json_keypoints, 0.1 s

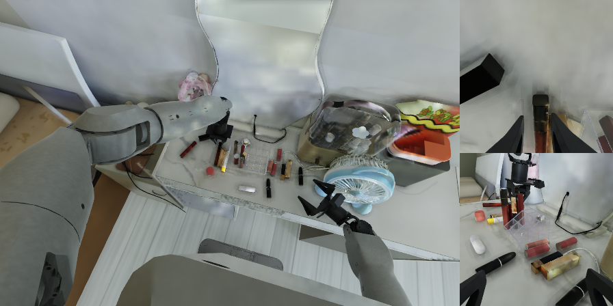R 429 -157 95, 49 87 -6, 87 -49 0, 89. L 562 232 33, -17 0 -98, 5 -100 -1, 25. Base. Head 15 66. Camera 142 72 931, 39 10 -92, 26 -96 0
{"right": {"points": [370.6, -261.9, 101.6, 381.9, -130.8, 94.4, 476.8, -184.2, 94.9]}, "left": {"points": [583.2, 231.9, 151.7, 563.7, 209.6, 33.3, 561.3, 254.1, 33.7]}, "base": [0.0, 0.0, 0.000], "head": [0.266, 1.153]}

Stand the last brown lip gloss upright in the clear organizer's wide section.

{"right": {"points": [370.5, -261.8, 101.8, 381.9, -130.7, 94.4, 476.9, -184.3, 94.9]}, "left": {"points": [580.8, 232.5, 142.2, 560.7, 209.4, 24.1, 557.6, 253.2, 24.2]}, "base": [-0.1, 0.1, 0.000]}
